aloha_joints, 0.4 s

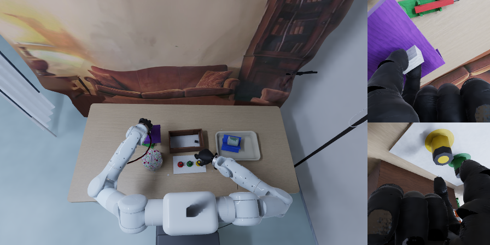R joints -80 -35 41 -107 -44 -4 6, 361 -94 60, -24 62 -74, -95 -30 7, 33, tips 5 -127 191, 5 -169 193, -5 -135 119, 4 -134 105, 26 -135 103. L joints 52 -42 -53 -101 51 2 -56, 526 230 203, -13 -27 -95, 99 3 -15, 11, tips 23 140 187, 22 163 182, -2 143 106, 14 142 90, 39 133 86. Camera -103 27 1410, 50 -2 -87, -4 -100 0
[0.909, -0.738, -0.927, -1.766, 0.887, 0.039, -0.978, 0.12, 0.023, 0.140, 0.187, 0.022, 0.163, 0.182, -0.002, 0.143, 0.106, 0.014, 0.142, 0.090, 0.039, 0.133, 0.086, -1.392, -0.618, 0.712, -1.860, -0.767, -0.061, 0.099, 0.37, 0.005, -0.127, 0.191, 0.005, -0.169, 0.193, -0.005, -0.135, 0.119, 0.004, -0.134, 0.105, 0.026, -0.135, 0.103]

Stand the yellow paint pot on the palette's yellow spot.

[0.909, -0.738, -0.927, -1.766, 0.887, 0.039, -0.978, 0.00, 0.023, 0.140, 0.187, 0.022, 0.164, 0.183, -0.002, 0.143, 0.106, 0.014, 0.142, 0.090, 0.039, 0.133, 0.086, -1.410, -0.627, 0.741, -1.867, -0.777, -0.066, 0.115, 0.40, 0.005, -0.128, 0.190, 0.005, -0.168, 0.193, -0.006, -0.136, 0.119, 0.004, -0.134, 0.105, 0.026, -0.135, 0.103]
